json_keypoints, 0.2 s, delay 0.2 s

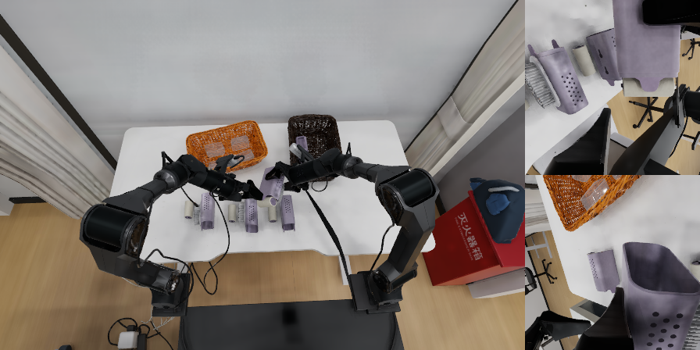R 310 -13 174, 12 69 -71, -19 -69 -70, 66. L 231 75 228, -2 -72 -70, -27 -67 69, 90. Camera -148 47 1014, 50 -2 -87, -1 -100 1
{"right": {"points": [295.5, -96.1, 259.1, 318.0, 16.6, 204.0, 302.1, -42.4, 143.8]}, "left": {"points": [232.8, 161.4, 311.9, 216.0, 38.6, 266.6, 246.0, 111.9, 190.3]}}

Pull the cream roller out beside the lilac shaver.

{"right": {"points": [295.6, -96.1, 259.2, 314.3, 2.4, 189.6, 306.0, -28.2, 158.3]}, "left": {"points": [232.8, 135.1, 287.6, 217.4, 11.1, 244.6, 245.4, 84.1, 166.3]}}
